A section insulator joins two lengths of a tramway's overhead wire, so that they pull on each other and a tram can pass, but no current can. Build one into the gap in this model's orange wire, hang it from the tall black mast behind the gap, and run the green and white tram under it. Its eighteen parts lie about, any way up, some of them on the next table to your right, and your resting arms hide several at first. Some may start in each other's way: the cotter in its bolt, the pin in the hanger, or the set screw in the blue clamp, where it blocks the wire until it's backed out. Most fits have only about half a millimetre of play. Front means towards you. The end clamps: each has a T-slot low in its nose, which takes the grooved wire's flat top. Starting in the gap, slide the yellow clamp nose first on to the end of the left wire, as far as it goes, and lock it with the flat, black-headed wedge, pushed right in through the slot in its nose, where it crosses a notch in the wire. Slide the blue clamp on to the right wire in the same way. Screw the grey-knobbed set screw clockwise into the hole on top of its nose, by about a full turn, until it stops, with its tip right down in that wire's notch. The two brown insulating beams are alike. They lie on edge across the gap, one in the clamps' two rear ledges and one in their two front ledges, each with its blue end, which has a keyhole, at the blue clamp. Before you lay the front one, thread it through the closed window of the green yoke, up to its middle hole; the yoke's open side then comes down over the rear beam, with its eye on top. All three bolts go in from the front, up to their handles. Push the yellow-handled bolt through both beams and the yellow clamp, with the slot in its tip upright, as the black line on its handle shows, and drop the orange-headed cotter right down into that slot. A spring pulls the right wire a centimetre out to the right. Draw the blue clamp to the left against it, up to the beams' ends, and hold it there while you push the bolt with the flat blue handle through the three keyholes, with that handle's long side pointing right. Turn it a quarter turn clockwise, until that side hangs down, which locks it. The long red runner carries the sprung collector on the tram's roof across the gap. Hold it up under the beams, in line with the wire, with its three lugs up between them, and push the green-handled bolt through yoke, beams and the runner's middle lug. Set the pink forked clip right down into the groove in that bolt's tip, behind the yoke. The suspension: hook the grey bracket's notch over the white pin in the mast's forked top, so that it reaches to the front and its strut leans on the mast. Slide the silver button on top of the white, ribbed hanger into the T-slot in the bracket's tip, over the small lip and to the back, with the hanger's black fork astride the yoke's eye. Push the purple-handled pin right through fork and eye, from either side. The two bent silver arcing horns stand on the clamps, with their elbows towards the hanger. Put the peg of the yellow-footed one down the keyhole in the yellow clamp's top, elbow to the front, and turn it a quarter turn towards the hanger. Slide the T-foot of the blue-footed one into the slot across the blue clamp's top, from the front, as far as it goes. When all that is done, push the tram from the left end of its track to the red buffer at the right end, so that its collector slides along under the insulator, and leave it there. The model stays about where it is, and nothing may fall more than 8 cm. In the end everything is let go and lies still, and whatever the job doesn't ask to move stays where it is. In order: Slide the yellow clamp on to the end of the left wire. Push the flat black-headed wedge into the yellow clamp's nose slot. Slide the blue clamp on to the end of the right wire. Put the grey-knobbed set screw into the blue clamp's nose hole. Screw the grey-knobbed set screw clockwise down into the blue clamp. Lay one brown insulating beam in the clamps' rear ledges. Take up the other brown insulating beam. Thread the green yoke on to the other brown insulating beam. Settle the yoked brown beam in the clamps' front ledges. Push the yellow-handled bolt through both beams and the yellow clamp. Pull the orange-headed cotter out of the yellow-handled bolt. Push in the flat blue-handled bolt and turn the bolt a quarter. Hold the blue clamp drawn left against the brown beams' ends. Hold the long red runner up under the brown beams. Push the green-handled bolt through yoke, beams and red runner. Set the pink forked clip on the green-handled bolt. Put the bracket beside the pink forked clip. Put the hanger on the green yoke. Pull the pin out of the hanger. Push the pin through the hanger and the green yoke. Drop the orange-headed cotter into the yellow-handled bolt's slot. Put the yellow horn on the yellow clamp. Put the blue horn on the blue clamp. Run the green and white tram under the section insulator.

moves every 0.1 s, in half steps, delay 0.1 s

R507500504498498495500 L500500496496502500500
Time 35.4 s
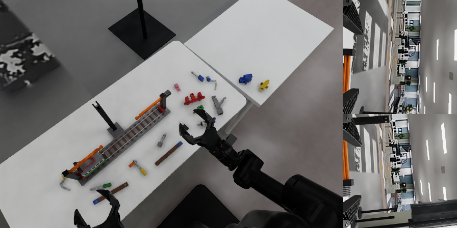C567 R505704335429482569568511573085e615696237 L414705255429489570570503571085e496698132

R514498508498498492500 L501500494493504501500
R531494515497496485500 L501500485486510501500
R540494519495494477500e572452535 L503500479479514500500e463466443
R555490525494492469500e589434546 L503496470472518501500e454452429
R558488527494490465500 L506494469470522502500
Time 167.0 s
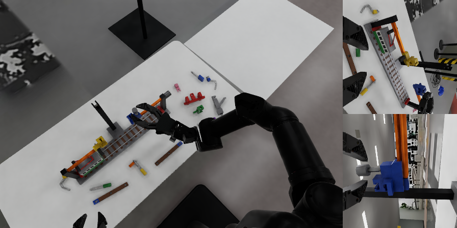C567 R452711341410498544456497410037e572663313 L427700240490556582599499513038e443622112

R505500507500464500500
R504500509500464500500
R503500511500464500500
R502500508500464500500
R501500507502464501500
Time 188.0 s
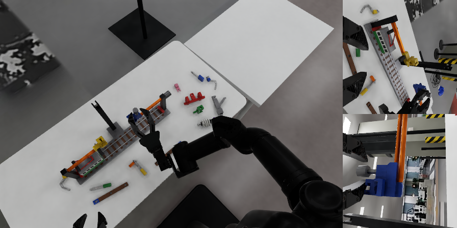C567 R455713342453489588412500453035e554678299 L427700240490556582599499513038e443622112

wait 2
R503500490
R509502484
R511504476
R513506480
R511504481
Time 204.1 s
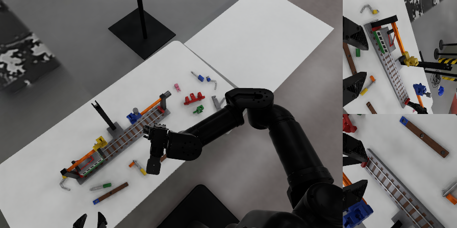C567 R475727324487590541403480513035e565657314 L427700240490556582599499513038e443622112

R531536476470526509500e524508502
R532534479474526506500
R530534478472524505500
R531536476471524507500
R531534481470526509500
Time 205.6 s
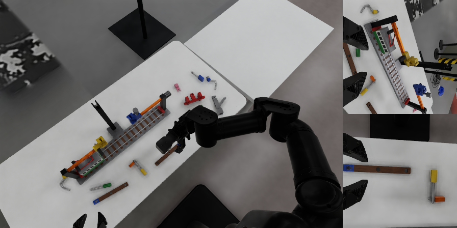C567 R494750309479597485432496574035e588670309 L427700240490556582599499513038e443622112

R506518494
R503514495497502501500
R500514496
R500516496
R500516496
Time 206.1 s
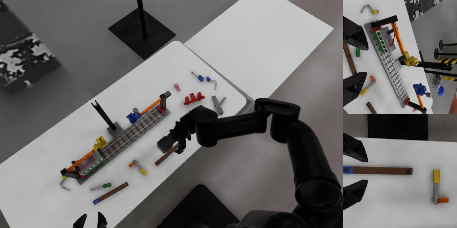C567 R495754309478596484434498575035e588671308 L427700240490556582599499513038e443622112

R498510495
R498506495
R498504495
R498504495
R500504496
R500504496
R499502497
hold
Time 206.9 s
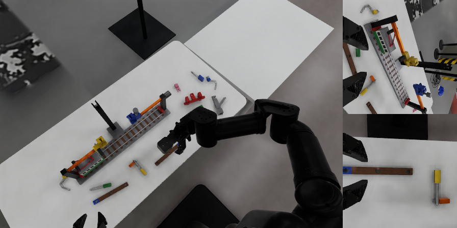C567 R495755309478596484434498575035e588672308 L427700240490556582599499513038e443622112

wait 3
R500508500
R498516499498502499500
R499526497
R497534496
R497534496
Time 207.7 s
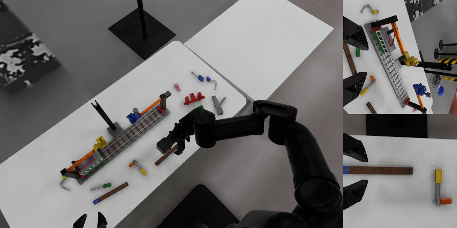C567 R494759309478596483434498575035e587673307 L427700240490556582599499513038e443622112

R497532496500502500500
R498524499
R499522497
R498514499
R501510498
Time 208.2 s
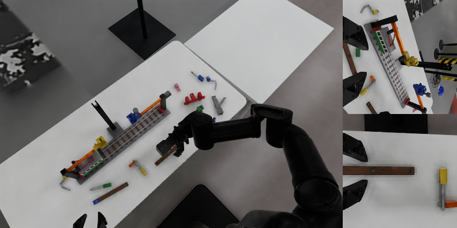C567 R494765308478596483435498576035e585676305 L427700240490556582599499513038e443622112

R500504500500500500465
R500502500500500500465
R500502500500500500472
R504504500500500500484
R504504500500500500483
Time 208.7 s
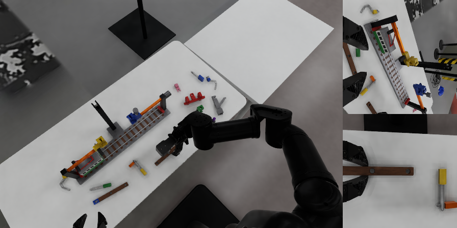C567 R493765308477596483435498576017e585676305 L427700240490556582599499513038e443622112

R504504500500500500483
R504500500
R504494500
R504480500
R504466502
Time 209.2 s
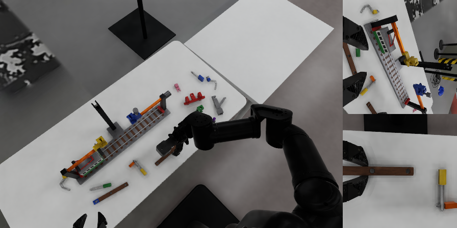C567 R494765307478596483434498575017e586675306 L427700240490556582599499513038e443622112

R500454504
R498446508e505470521
R497454505e504472518
R498464508
R501482503
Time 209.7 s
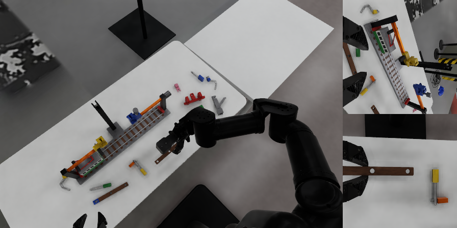C567 R494755308477596483435498576017e587671308 L427700240490556582599499513038e443622112

R501492503
R501496503
R499496502
R501496503
hold
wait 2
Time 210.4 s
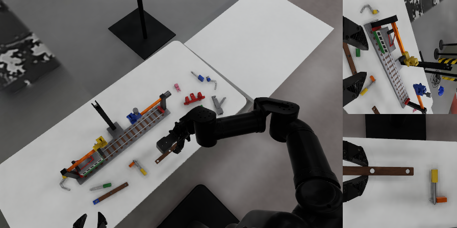C567 R494754308478596483434498575017e586671309 L427700240490556582599499513038e443622112

hold
R474490493502500505490e489506499
R408464472506496522490e465518492
R323420439512492545490e434534482
R265366405514492565490e411542471
R248310385512494577490e396544461
R352370421505496549490e435526473
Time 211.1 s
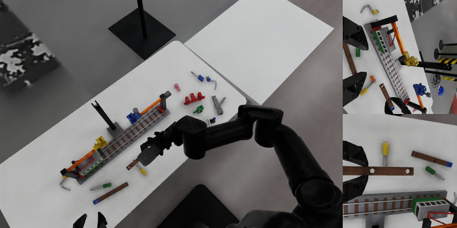C567 R457734296446584490438468572017e574676305 L427700240490556582599499513038e443622112

R368348425503500549490e433522468
R351292418503508565490e414526453
R393334421498500549490e434518462
R432354445496504541490e448512467
R437346461495510543490e448510462
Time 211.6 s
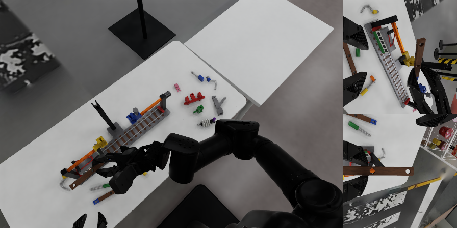C567 R425693278414551494460442572017e556682296 L427700240490556582599499513038e443622112

R450360450496504537490e450508466
R484444484499504515490e479502484
R498490499
hold
hold
